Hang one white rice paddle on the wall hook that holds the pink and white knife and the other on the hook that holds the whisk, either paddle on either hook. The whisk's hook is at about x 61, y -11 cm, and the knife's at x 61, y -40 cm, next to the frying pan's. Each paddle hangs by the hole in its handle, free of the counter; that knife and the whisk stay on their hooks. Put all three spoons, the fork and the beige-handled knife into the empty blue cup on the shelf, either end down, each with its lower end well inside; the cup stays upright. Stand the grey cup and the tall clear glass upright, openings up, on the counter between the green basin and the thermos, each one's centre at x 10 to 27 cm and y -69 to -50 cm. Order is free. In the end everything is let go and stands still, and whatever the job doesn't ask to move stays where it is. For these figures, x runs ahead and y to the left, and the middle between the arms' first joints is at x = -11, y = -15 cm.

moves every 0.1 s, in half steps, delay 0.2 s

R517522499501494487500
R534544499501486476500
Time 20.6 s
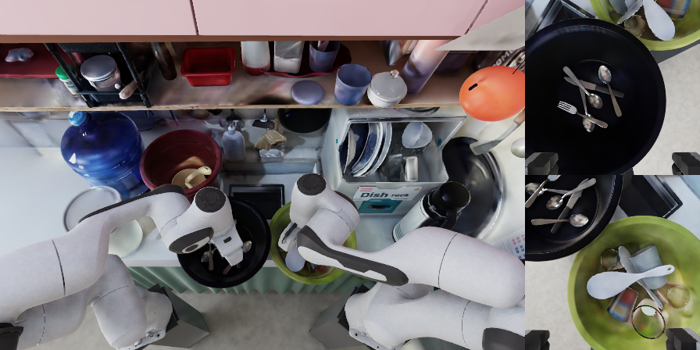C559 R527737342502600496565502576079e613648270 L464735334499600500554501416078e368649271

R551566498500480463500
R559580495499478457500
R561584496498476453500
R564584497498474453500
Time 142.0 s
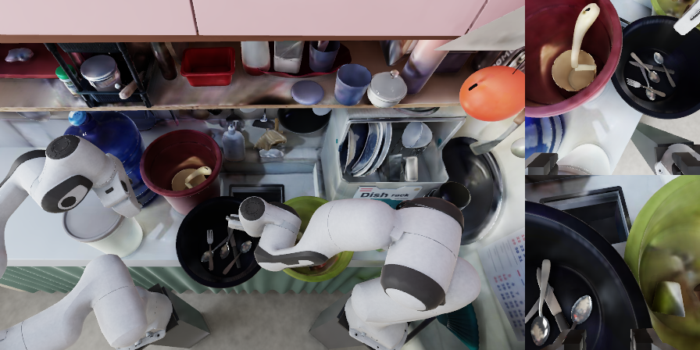C559 R492766353504599515598499478030e571644301 L398711362518598510550500413078e327692260

R405560516493508509500
R400562516497508508500
R415556514496506506500
R424554515497506503506
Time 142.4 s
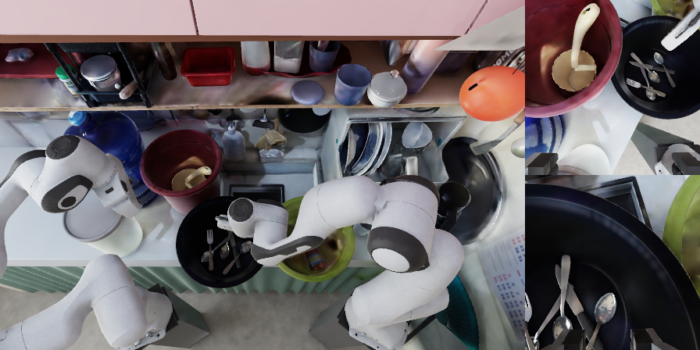C559 R481772354501599514597503476030e568649317 L398711362518598510550500413078e327692260

R434550519499506503506
R441546521498506501500e446544542
R448542520500506500500e448540531
R454538520
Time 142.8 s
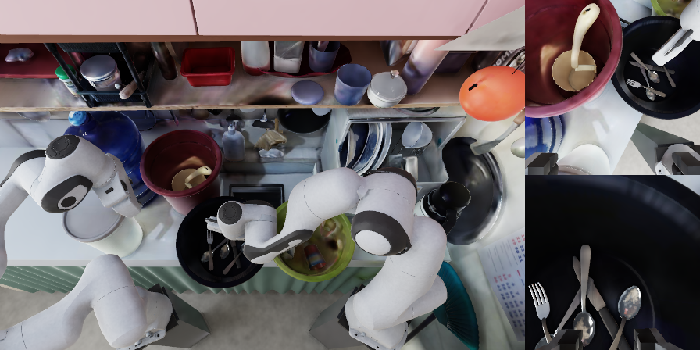C559 R471777354498599513596505474034e561655325 L398711362518598510550500413078e327692260

R461532515
R466530517
R470530517
R471532519500506500500e463526509
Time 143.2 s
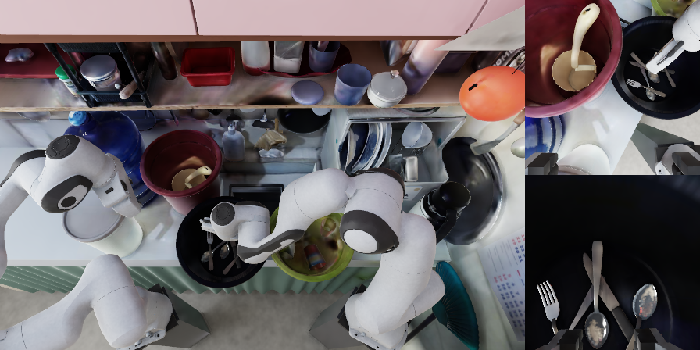C559 R466780354498599513596505473034e557658327 L398711362518598510550500413078e327692260

R473532518e461526506
R476530515
R479524511
R483522511
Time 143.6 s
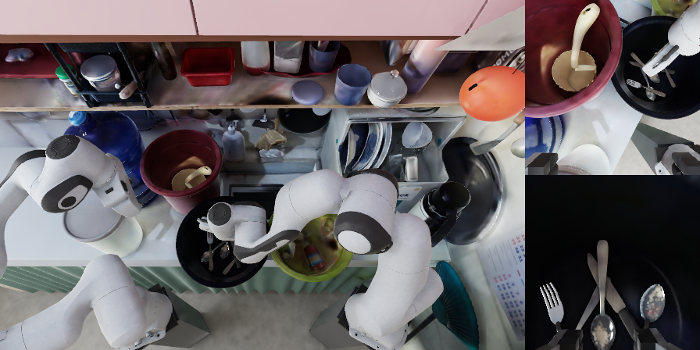C559 R464781355499599514596505472034e554659327 L398711362518598510550500413078e327692260

R487522514
R488522514
R488522514
R487520510
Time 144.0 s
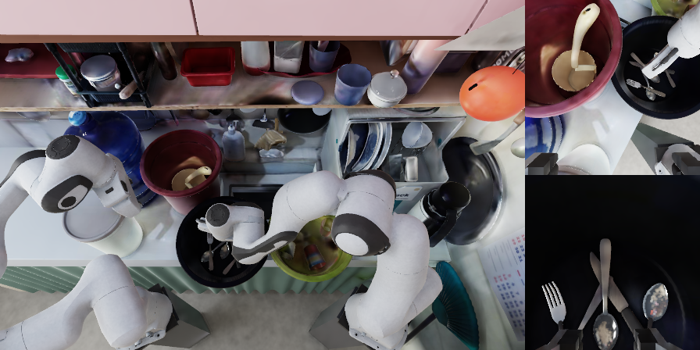C559 R463782355499599514596505472034e553659326 L398711362518598510550500413078e327692260

R490514507
R492508501
R496502500
hold
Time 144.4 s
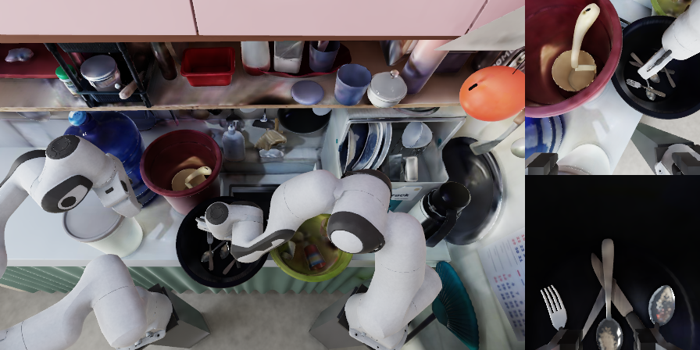C559 R462785357499599513595505470034e552661328 L398711362518598510550500413078e327692260

R502494499
R503494501
R504494500
R504496500
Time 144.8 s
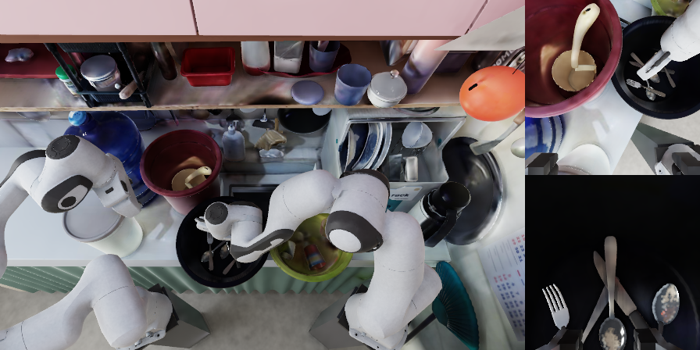C559 R461785357498599513595505471034e551662329 L398711362518598510550500413078e327692260

R504496500
R504496500
R504496500
R504496500
R509520516
R513548531502498499500
R513552531
R511570530498498501496
R504576524e463540520
R496566517e462536512
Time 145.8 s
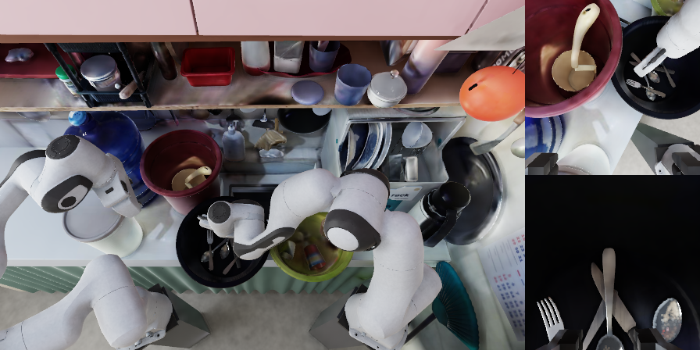C559 R464788361499599515596506471033e550663330 L398711362518598510550500413078e327692260

R492562512
R485554506
R484548504
R485546506
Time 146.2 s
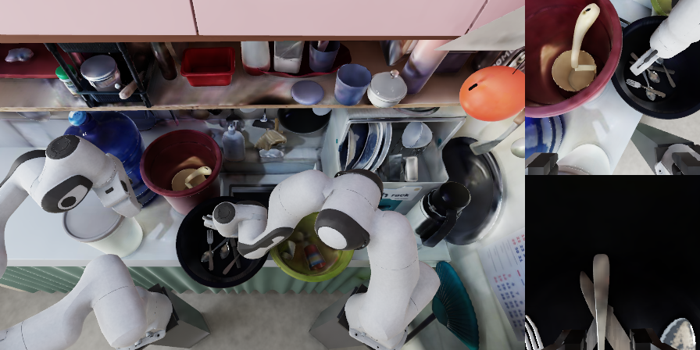C559 R465796363498599515596506471029e547667331 L398711362518598510550500413078e327692260

R486544508e466530501
R486542508e464528498
R487540505
R486538502
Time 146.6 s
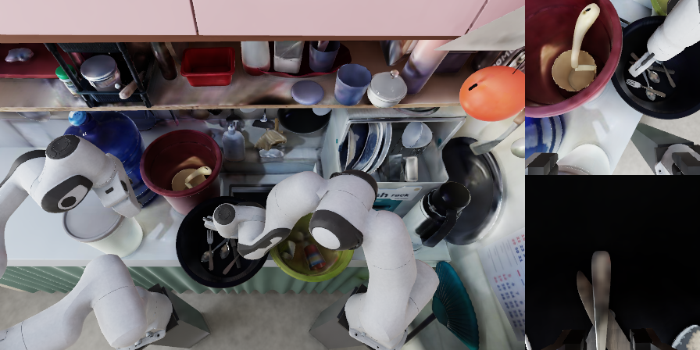C559 R465800364498599515595506471029e544669332 L398711362518598510550500413078e327692260

R488538503
R489534505
R491530504e477522501
R491524504e480518500
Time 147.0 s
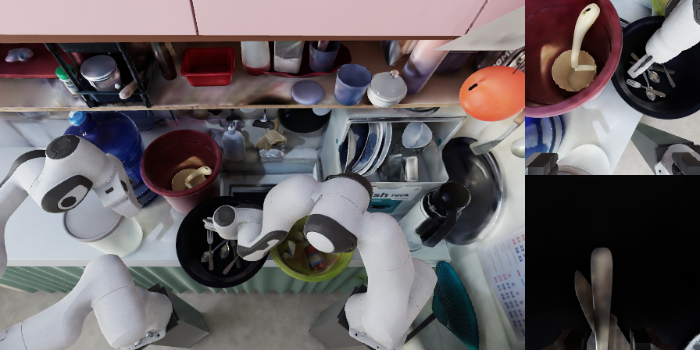C559 R465803364498599515596506471029e542670331 L398711362518598510550500413078e327692260

R490520502
R489518500
R490518502
R493518503
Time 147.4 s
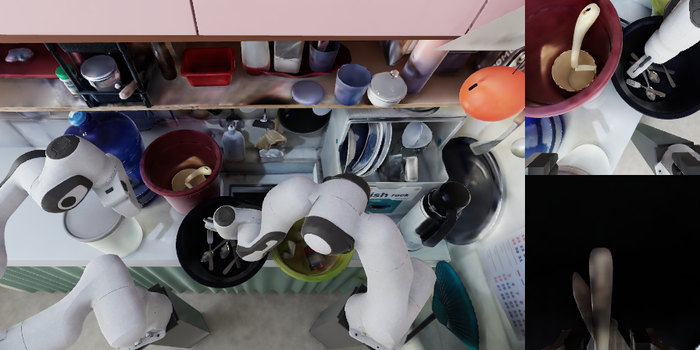C559 R464804364498599515595506471029e540671330 L398711362518598510550500413078e327692260

R494514502
R496510502
hold
hold
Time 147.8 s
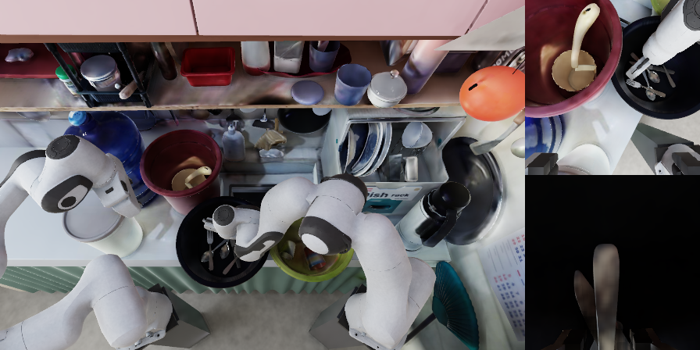C559 R464806365498599513596506472029e539673331 L398711362518598510550500413078e327692260

R499496498
R501494497
R504496498
R504496498
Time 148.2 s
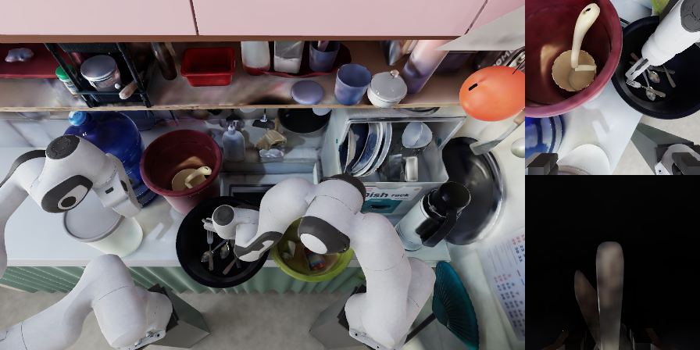C559 R463806365498599513596506472029e539673331 L398711362518598510550500413078e327692260

R504496498
R504496498
R504496498
R504496498
R504496498500500500495
R504496498500500500495
R504496498500500500493
R504496498500500500493
R504496498500500500493
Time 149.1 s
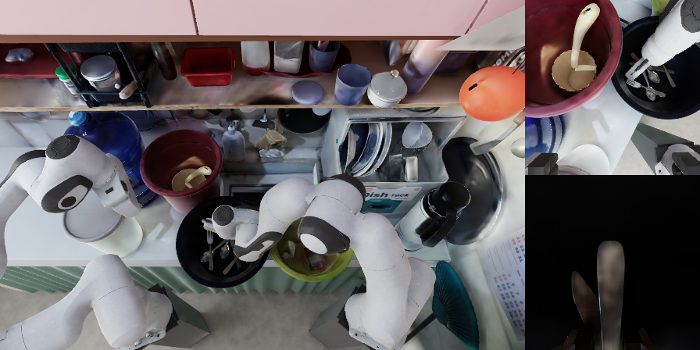C559 R463806365498599513596506472022e539673331 L398711362518598510550500413078e327692260

R504498498499500498495
R504498498499500498495
R502500499499500498495
R502500499500500500495
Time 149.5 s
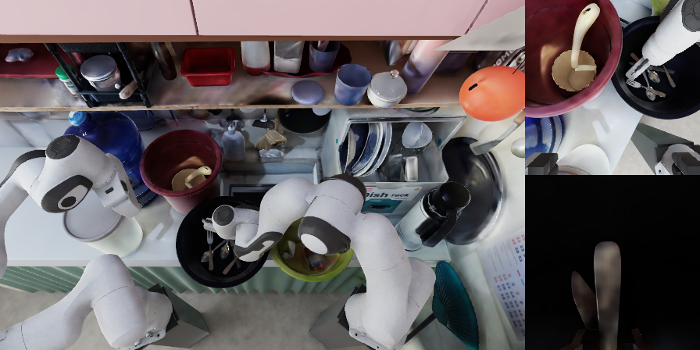C559 R463806365498599513596506472010e539673331 L398711362518598510550500413078e327692260

R501500502500500500495
R501474497500500500506
R500450496
R500406489
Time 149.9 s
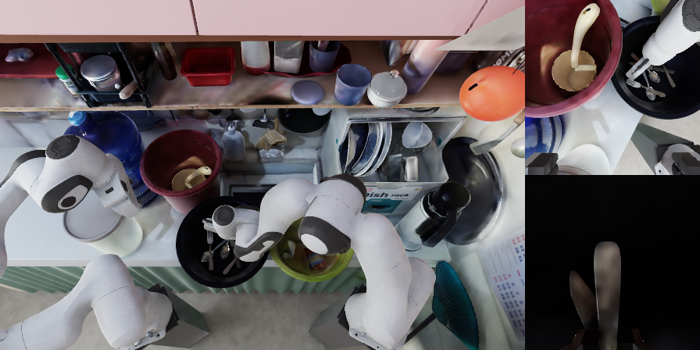C559 R463806365498599513596506472010e540672330 L398711362518598510550500413078e327692260

R501370482
R504342479
R510330476503500497500e575408425
R521328478505506496500e578410413
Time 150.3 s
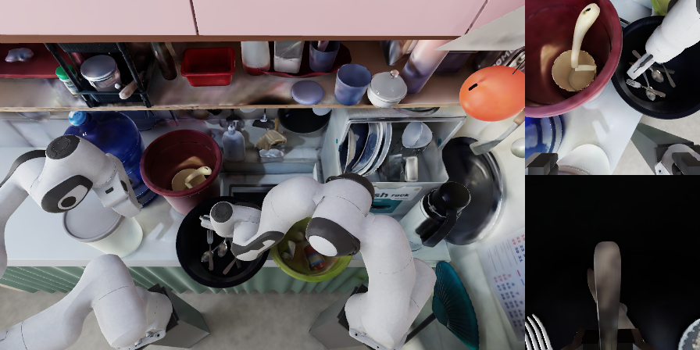C559 R461792363497599513596507471010e545665326 L398711362518598510550500413078e327692260

R529330477509510496500
R536336476514516496500
R541338474516520497500
R543340473519524498500
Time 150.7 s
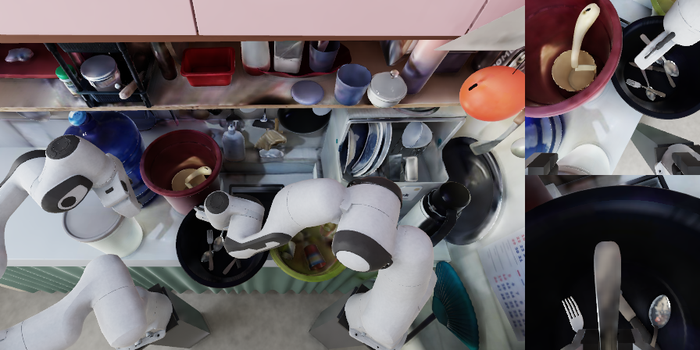C559 R463766361497599517594508468010e556653315 L398711362518598510550500413078e327692260

R545340472519528498500
R534388477513522499500
R523436484508514499500
R513480490504508498500
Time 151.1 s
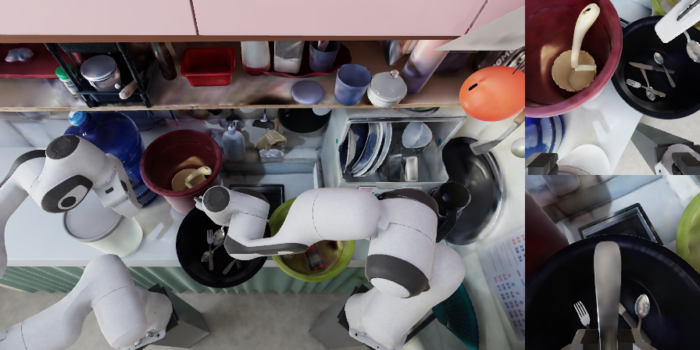C559 R467746359499597525591511460010e565646304 L398711362518598510550500413078e327692260

R507506495501506497500
R501512497
R497508499
R494504501
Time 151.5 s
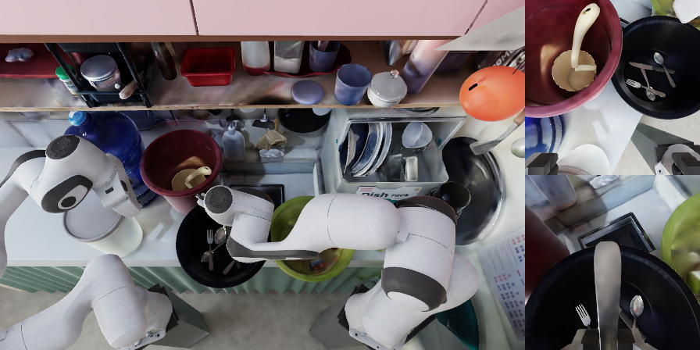C559 R470740357500596527590512457010e570644299 L398711362518598510550500413078e327692260

R494502501
R492500501
R493500503
R493498505
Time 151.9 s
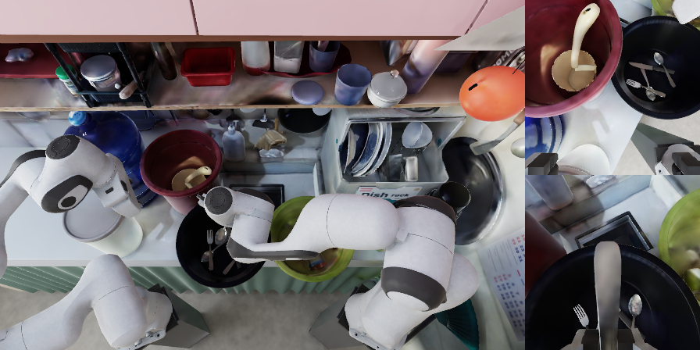C559 R470741357501596527589512456010e570644299 L398711362518598510550500413078e327692260

R493498505
R495498504
hold
hold
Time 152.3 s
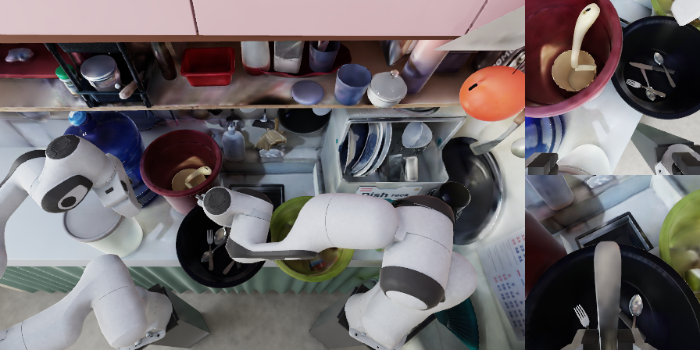C559 R469740357501596527589512456010e569644300 L398711362518598510550500413078e327692260

hold
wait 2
R530464513510498498500
R557430526521496493500
R584396538530494489500
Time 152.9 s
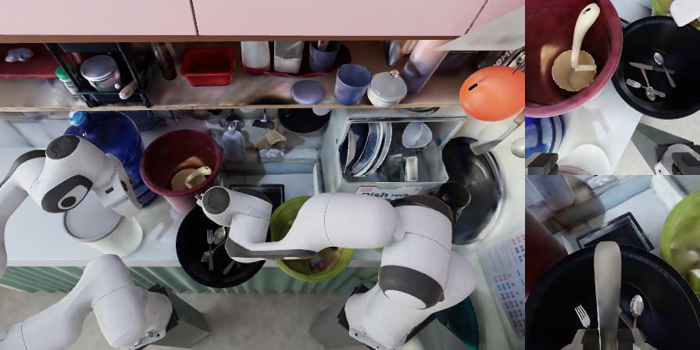C559 R469740358501596528589511456010e570644299 L398711362518598510550500413078e327692260

R603372543535494490500
R613364541537494489500
R616364538536492487500
R614368534535492485500
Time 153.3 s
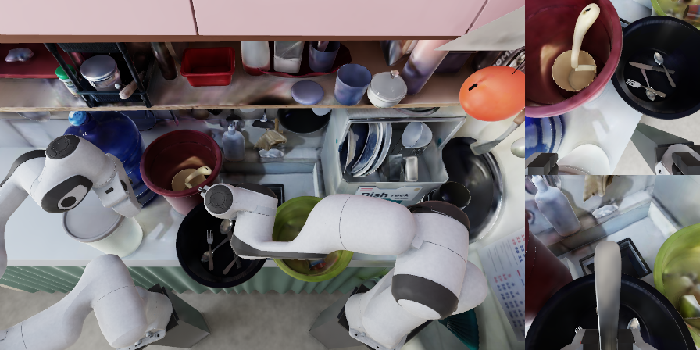C559 R478725365506590542591513460010e577643293 L398711362518598510550500413078e327692260

R609370532534490483500
R603372532533490481500
R598372532533490481500
R596372531533492481500
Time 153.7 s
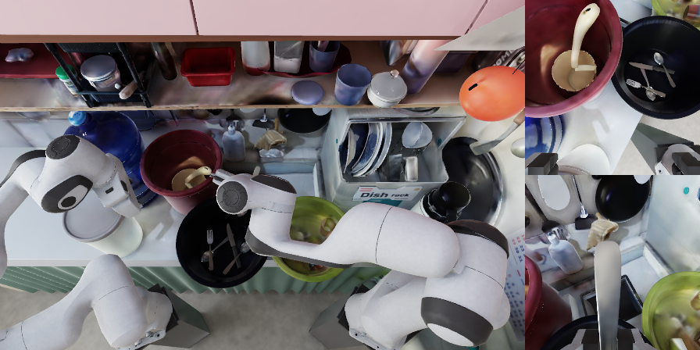C559 R491704371511580559592513464010e587642283 L398711362518598510550500413078e327692260

R594372532533492480500
R589370532533492480500
R588368532531492480500
R584366534530492479500
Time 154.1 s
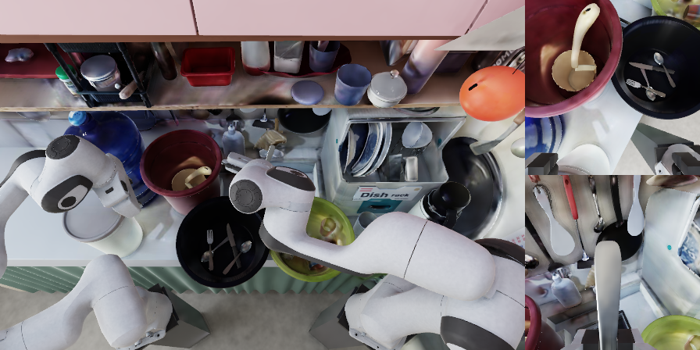C559 R502684376516567573594512468010e595643275 L398711362518598510550500413078e327692260

R584366534530494479500
R583368532532494478500
R581368533532494478500
R581370533532494478500
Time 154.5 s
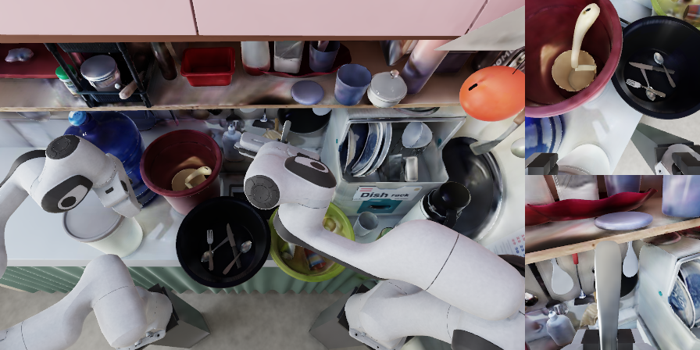C559 R513663382520552583595509472010e599645269 L398711362518598510550500413078e327692260

R577370533530492479500
R575370533530492479500
R571370535532490478500
R551410524521490482500
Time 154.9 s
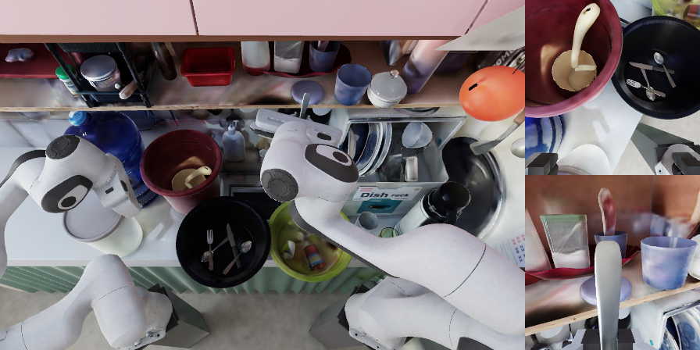C559 R524643387524534591596505473010e602646265 L398711362518598510550500413078e327692260

R530452513512492486500
R510486504502492490500
R501500502501492491500
R500504500499492494500
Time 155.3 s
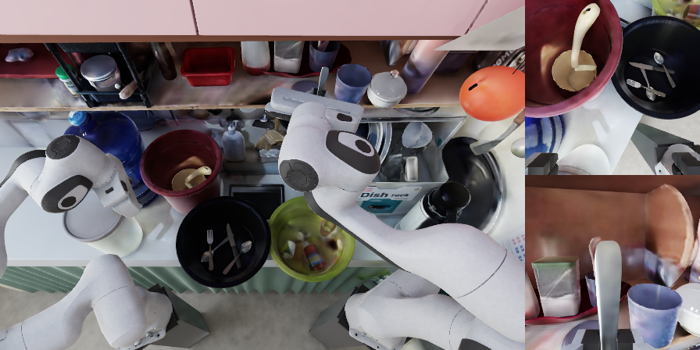C559 R530631390525524594596503474010e603647264 L398711362518598510550500413078e327692260

R501504502499492494500
R503506501499494494500
R506506499
R507506495
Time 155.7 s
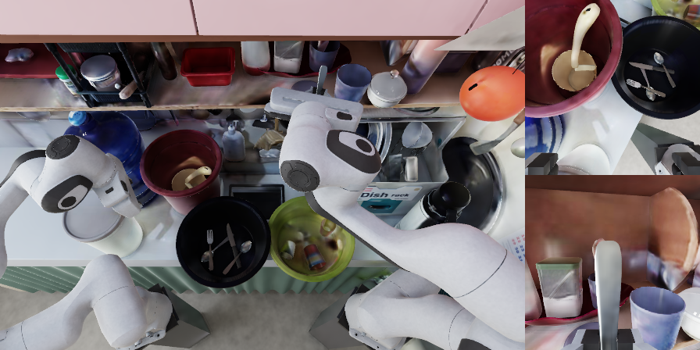C559 R529631391523524594597501476010e603647263 L398711362518598510550500413078e327692260

R506504493
R504502494
R502502495
hold
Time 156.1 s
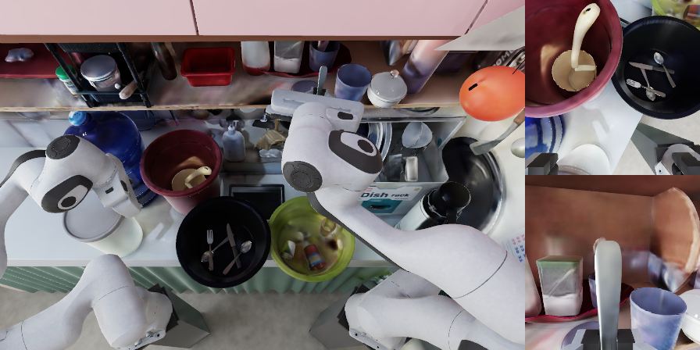C559 R530631391522523595597499477010e603647263 L398711362518598510550500413078e327692260

hold
hold
hold
R525460507508512503500
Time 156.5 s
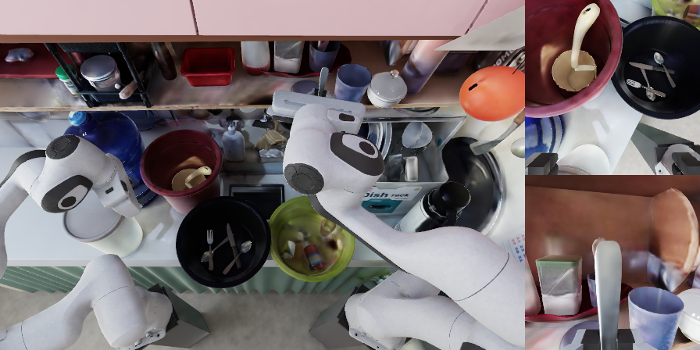C559 R530632390522523595597499477010e603648262 L398711362518598510550500413078e327692260

R550418511515524505500
R575382518524534505500
R585362521528540504500
R578384534526534504500
R566412552519530505500
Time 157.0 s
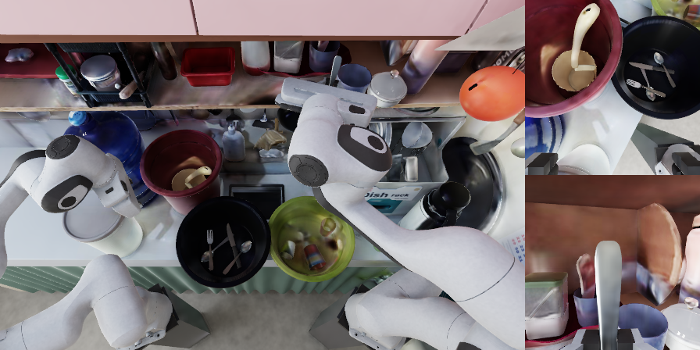C559 R540619392532516593594502467010e601648261 L398711362518598510550500413078e327692260

R546444557513522505500
R538472575509516505500
R537486587506512504500
R524490572503508503500
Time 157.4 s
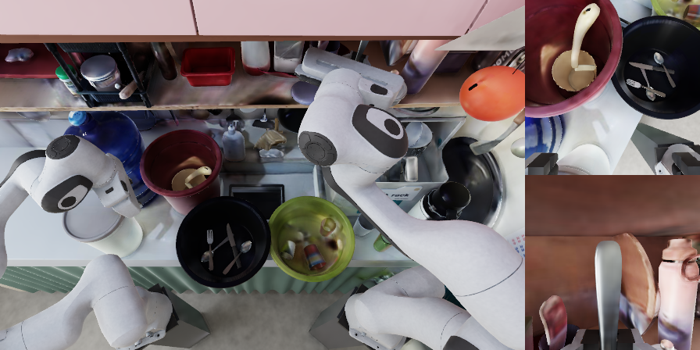C559 R549609397542509590590506458010e598647263 L398711362518598510550500413078e327692260

R523492575503504503500
R521492576506502504500
R522490573506500504500
R522492571506502504500
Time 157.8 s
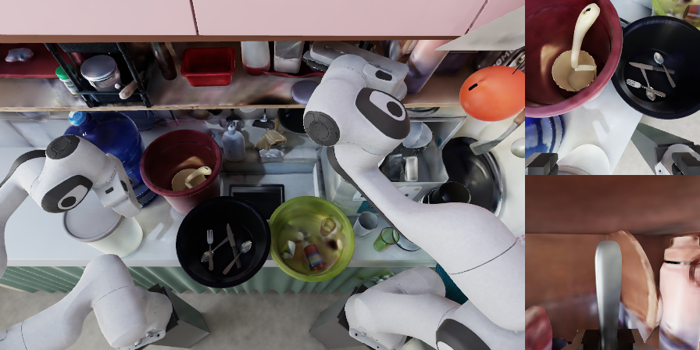C559 R554610406544509589589506455010e596645268 L398711362518598510550500413078e327692260

R516502558504502505500
R510510548504502505500
R501522532503500507500
R495530519503500507500
